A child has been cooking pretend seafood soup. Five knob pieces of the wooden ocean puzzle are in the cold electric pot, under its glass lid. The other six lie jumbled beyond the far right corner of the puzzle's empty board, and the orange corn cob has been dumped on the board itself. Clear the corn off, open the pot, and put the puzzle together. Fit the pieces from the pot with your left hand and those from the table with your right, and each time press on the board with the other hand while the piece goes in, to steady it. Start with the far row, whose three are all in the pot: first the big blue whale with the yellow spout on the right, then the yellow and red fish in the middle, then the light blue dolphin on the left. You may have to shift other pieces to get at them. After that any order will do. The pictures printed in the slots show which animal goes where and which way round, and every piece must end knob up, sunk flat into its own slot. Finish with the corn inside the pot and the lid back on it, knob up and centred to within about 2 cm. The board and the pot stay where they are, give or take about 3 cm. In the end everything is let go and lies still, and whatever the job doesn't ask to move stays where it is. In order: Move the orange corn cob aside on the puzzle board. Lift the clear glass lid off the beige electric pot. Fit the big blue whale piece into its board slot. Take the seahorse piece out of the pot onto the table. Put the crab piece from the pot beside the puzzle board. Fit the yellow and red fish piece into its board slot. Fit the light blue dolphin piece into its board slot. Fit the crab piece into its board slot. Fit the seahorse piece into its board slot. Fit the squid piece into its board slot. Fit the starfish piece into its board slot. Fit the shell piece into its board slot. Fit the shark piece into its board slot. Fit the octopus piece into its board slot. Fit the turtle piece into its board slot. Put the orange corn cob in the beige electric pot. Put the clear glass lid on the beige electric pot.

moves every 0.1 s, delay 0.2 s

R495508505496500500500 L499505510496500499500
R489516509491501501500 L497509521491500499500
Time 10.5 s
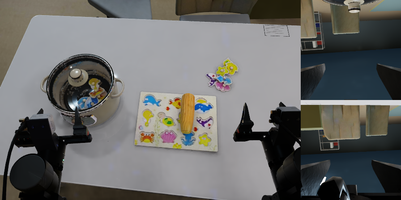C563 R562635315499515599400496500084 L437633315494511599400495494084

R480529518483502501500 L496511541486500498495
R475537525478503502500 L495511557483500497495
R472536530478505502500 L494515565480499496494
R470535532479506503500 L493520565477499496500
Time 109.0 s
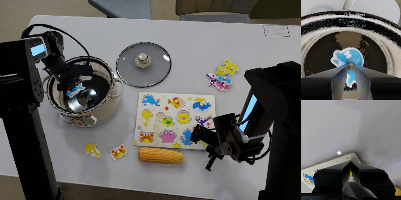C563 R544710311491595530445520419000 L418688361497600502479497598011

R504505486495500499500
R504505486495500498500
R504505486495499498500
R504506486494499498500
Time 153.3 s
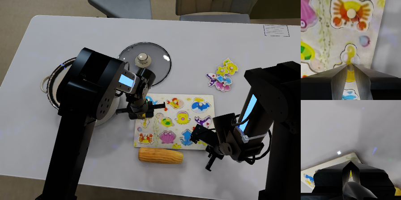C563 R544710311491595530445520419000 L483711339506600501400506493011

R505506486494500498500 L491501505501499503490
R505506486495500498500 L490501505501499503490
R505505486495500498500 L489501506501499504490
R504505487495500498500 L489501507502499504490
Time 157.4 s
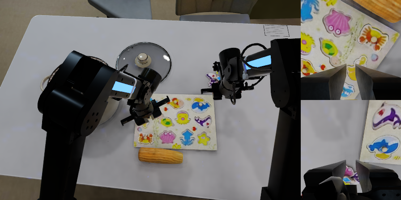C563 R557701357506598518400504508020 L492697330514599505413515454011

R517508537499534500505 L488503504494447480500
R512517519499522499500 L475510511493449479500
R506519507499510499500 L467514516492451479500
R504515504500504499500 L468516515491454478500
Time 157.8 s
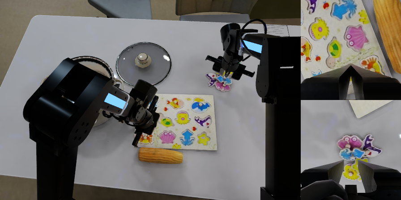C563 R564702377512598513416503554028 L492697325530595513464523409000

R504506505 L478517512493467482500
R504501507 L487518510495479488500
R504499507 L497514507499490493500
R504499506 L500510505500496497500
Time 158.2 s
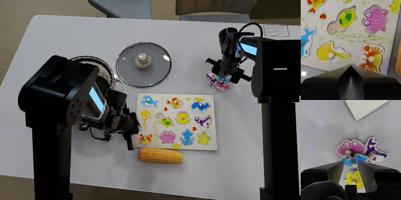C563 R564707376512599509419504559029 L480705329541589520519514403000

R504499505 L501507505
R503499505 L501507503
R503500504 L499506500
R502500502 L498506497499499501500
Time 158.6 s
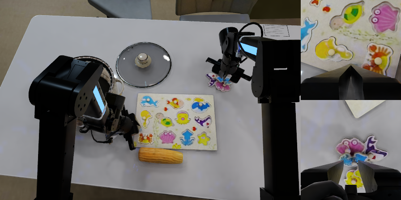C563 R564707377513599510420504559029 L480710331543587522525512404000

L495507495497499502500
L492509491495498504500
L490510489495498505500
L489511488495498506500
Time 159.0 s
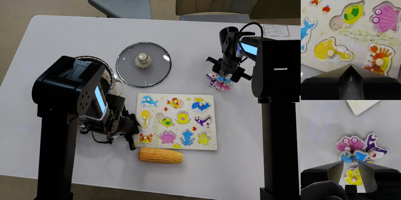C563 R565707378513598511420504560029 L480711331545586522525512404000

L489511488495498506500
L489510488495498506500
L489510488495498506500
L489511488495498506500
L489511488495498506500
L489510488495498506500
L489510488495498506500
L489510488495498506500
R498501503 L489511488495498506500
R497502505 L489511488495498506500
R497502505500499500500 L489510488495499506500
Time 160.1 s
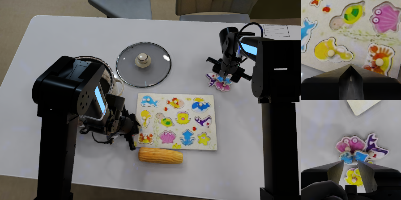C563 R565707378513598511420504560029 L480711331545586523525512404000

R497506501 L489510488495499506500
R497508500 L489511488495498506500
R497507500 L489511488495498506500
R498506501 L489510488495498506500
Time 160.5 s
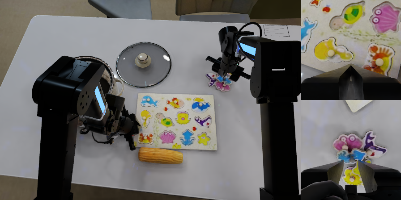C563 R565708379513598512420504559029 L480711331545586523525512404000

R498507502 L489510488495498506500
R498506502 L489511488495498506500
R498507500 L489511488495498506500
R500500500500500500500 L489510488495498506500
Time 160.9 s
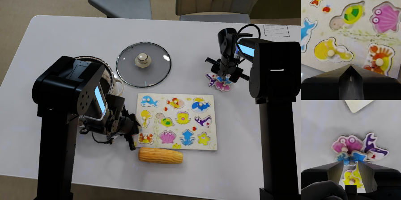C563 R565710380514598512420504559029 L480711331545586523525512404000

R500500500 L489510488495498506500
L489511488495498506500
L489511488495498506500
R500499499500500500484 L489510488495498506500
R500498499500500500484 L489510488495498506500
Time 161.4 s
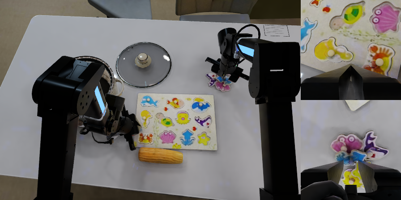C563 R565710380514598513420504560029 L480711331545586523525513404000

R499498500500500500478 L489510488495498506500
R499499501500500500486 L489511488494498507500
R499498501500500500490 L489511488494498507500
R499498501500500500491 L489511488495498506500
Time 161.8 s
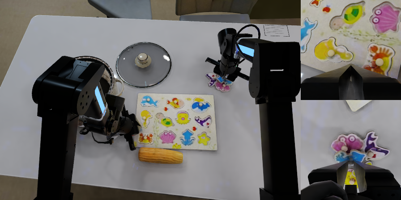C563 R565710379515598512420504560011 L480711331545586523525513404000

R499499500500500500491 L489510488495498506500
R499495500 L489510489495498506500
R499491500 L489511488495498506500
R499483500 L489511488495498506500
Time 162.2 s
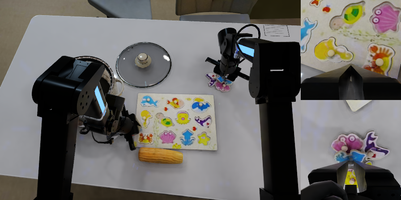C563 R565709379515598512420505559011 L480711331545586523525512404000

R500478499 L489510488495498506500
R500476499 L489510488495499506500
R500475498 L489511488495499507500
R499484498 L489510488495498506500
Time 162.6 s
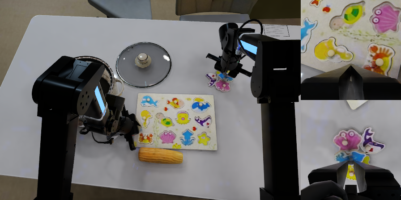C563 R565702380514598513420504559011 L480711331545586523525512404000

R499493500 L489510488495498506500
L489511488495498506500
L489511488495498506500
L489510488495498506500
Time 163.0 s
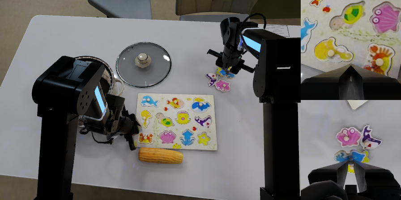C563 R565698380514598512419504559011 L480711331545586523525512404000

L489510488495498506500
L489511488495498507500
L489511488495498507500
L489510489495498507500
R497498494499503500491 L488511489495498507500
R493495489499507500491 L488511489495498507500
R479496471498520498491 L488510489495498507500
R469496458498531496491 L488510489495498506500
R460501449498538494491 L488511489495498506500
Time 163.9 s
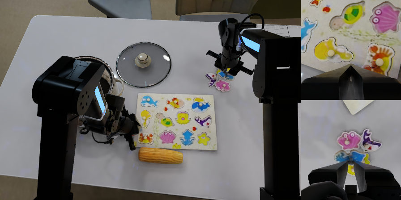C563 R563697376516598510424506565011 L480711331545586523525512404000

R460503445499542492491 L489511488495498506500
R463504442501544490491 L489510488495498506500
R463504441502545488491 L489510488495498506500
R463503441503545486491 L489511488495498506500
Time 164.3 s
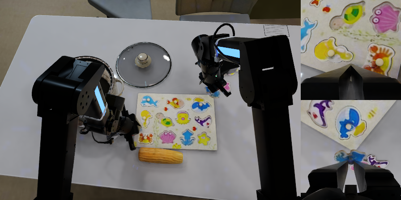C563 R545699355528596496466513593011 L480711331545586523525512404000

R463503439503544485491 L489511488495498507500
R466506437503542483491 L490510488495498506500
R467506438504541482491 L489510488495498507500
R475510451503532485491 L488510489495498507500
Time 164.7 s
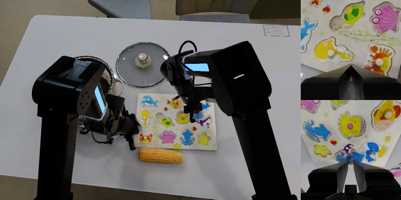C563 R529700334539591484519509598010 L480711331545586523525512404000

R484514465502523489491 L488511489495498507500
R496514482500513494491 L488511489495498507500
R501512490499507497491 L488510489495498507500
R502505495498503499491 L488511489495498507500
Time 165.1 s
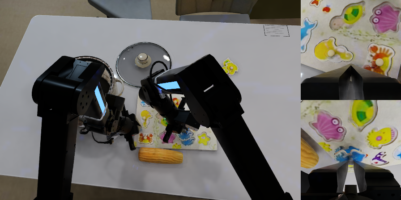C563 R521706321546585476547499588010 L480711331545586523525512404000

R502501495 L488511488495498506500
R503499495 L488510488495498506500
R503499495 L489510488495498506500
R503498495 L489511488495498506500
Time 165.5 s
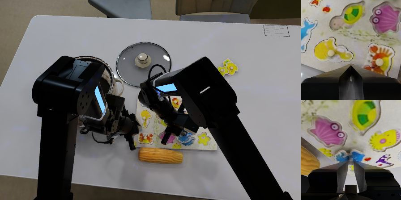C563 R521708321546585476549498587010 L480711331545586523525512404000

R503498494 L489511488495498506500
R503498495 L489510488495498506500
R502498496 L489510488495498506500
R501499498 L489511488495498507500
L489511488495498507500
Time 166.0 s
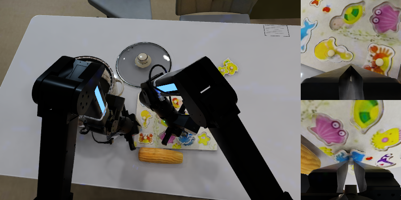C563 R521707320546585474550499587010 L480711331545586523525512404000

L489511488495498507500
L488511489495498507500
R503501500 L488511489495498507500
R506503500500499501491 L488511489495498507500
R505503501 L488510489495498506500
R501504503 L488510489495498506500
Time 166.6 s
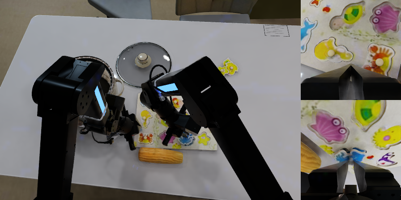C563 R523707319546584473550500587010 L480711331545586523525512404000

R500505504 L489511488495498507500
R500505503 L489511488495498506500
R501506503 L489510489495498506500
R499507504 L489510488495498506500
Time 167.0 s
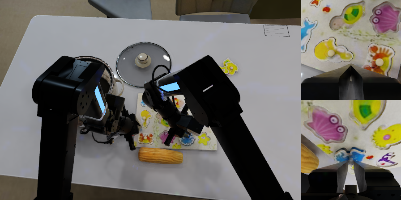C563 R523708319546585473550501587010 L480711331545586523525512404000

R497507506502500501491 L489511488495498507500
R498505505 L489511488495498507500
R499504503 L488510489495498507500
R499503502 L488511489495498507500
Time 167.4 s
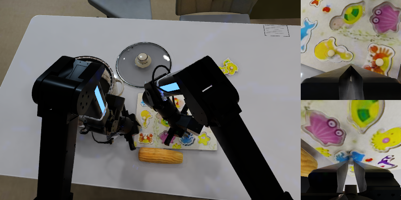C563 R523710320545585474550500587010 L480711331545586523525512404000

R499503502 L488511488495498507500
R499503502 L488510489495498506500
R499503501 L488510489495498506500
R500502501 L489511488495498506500
R500502501 L489511488495498507500
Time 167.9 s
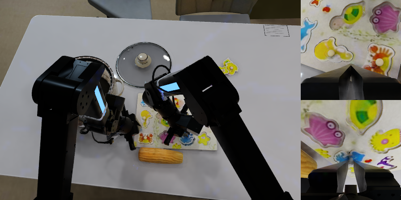C563 R523710321545586474550500586010 L480711331545586523525512404000

R500502501 L489510488495498506500
R500502501 L489511488495498507500
R500502501 L489511488495498507500
R500502501 L488511489495498507500
R500502501 L488511489495498507500
R500502500500499500491 L488510489495498507500
R501502498 L488510489495498506500
R503502497 L488511489495498506500
R504502496 L489511488495498506500
R504502495 L489510488495498506500
R504502495 L489510488495498506500
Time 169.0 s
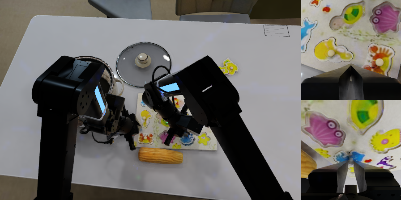C563 R523710320545586476549499587010 L480711331545586522525512404000

R504502494 L489511488495498507500
R503502494 L489511488495498507500
R503503494 L489510488495498507500
R504503493497501500491 L488511489495498507500
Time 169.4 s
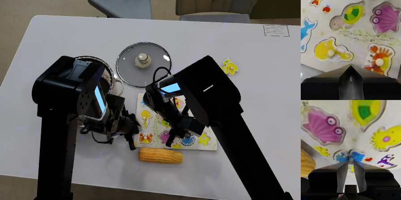C563 R524710320546586476548498588010 L480711331545586523525512404000

R505503493497501500491 L488511489495498507500
R505502492497501500491 L488510489495498507500
R506503491497501500491 L488510489495498507500
R504504494497502500491 L488511489495498507500
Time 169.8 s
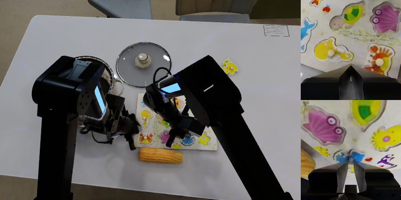C563 R524710320545586477548498588010 L481711331545586522525512404000

R501504496497502500491 L488511489495498507500
R500504498498502501491 L488510489495498506500
R498505500 L488511489495498506500
R496506503500501502491 L489511488496498506500
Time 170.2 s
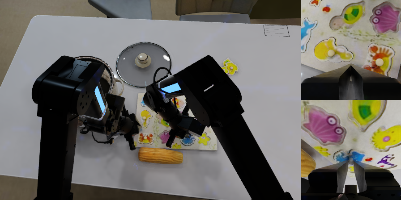C563 R524710320545586477548498588010 L481711331545586522525512404000

R495506504501501502491 L489510488496498507500
R495506503501502502491 L489510489495498507500
R495506503502502503491 L488511489495498507500
R495506503502501503491 L488511489495498507500
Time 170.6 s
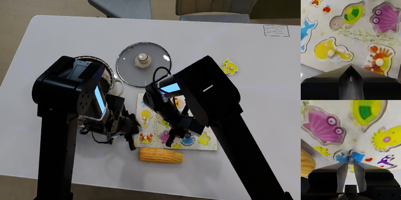C563 R524710320546585476548499588010 L481711331546586523525512404000

R495506503502501503491 L488510489495498507500
R495506503502502503491 L488510489495498507500
R495506503502502503491 L488511489495498507500
R495506503502502503491 L488511488495498507500
